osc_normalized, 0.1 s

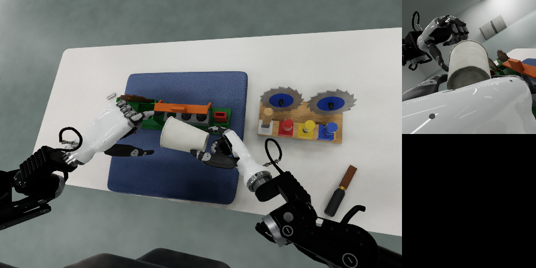R 332 -3 220, 19 97 11, 85 -11 -52, 57, tips -36 105 225, -28 177 203, -40 120 159, -60 125 150, -80 130 142. L 336 90 258, 8 -82 -57, 77 -32 56, 89, tips 34 87 227, 23 195 200, 41 123 159, 61 128 151, 82 135 145. Camera 228 -136 745, 22 23 -95, 14 -97 -20

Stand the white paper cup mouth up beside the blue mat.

[-0.009, 0.006, 0.001, 0.028, 0.013, -0.013, -0.14, 0.000, 0.000, 0.000, 0.000, 0.000, 0.000, 0.000, 0.000, 0.000, 0.000, 0.000, 0.000, 0.000, 0.000, 0.000, 0.001, -0.011, -0.004, 0.000, 0.000, 0.000, -0.99, 0.000, 0.000, 0.000, 0.000, 0.000, 0.000, 0.000, 0.000, 0.000, 0.000, 0.000, 0.000, 0.000, 0.000, 0.000]
